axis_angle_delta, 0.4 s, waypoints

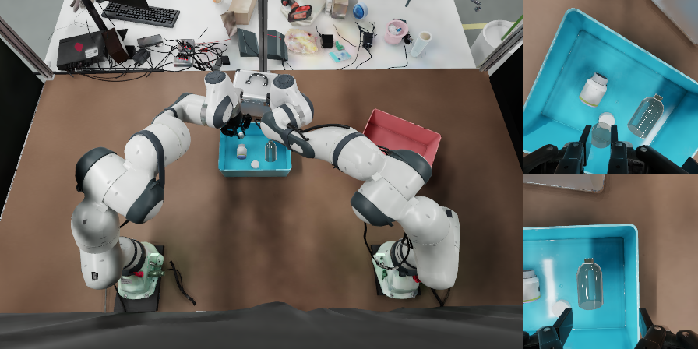R 497 -57 183, 0 -2 -100, -2 -100 2, 73. L 493 113 196, -4 -16 -99, 48 -87 12, 23. Camera -143 13 1315, 37 1 -93, 0 -100 -1

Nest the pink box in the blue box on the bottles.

right position: -1.3 -7.5 0.5; rotation: 0.73 0.00 -0.69 2.4; gripper: 7.3
left position: 2.3 -4.5 -3.5; rotation: 0.48 -0.20 -0.86 11.2; gripper: 0.0
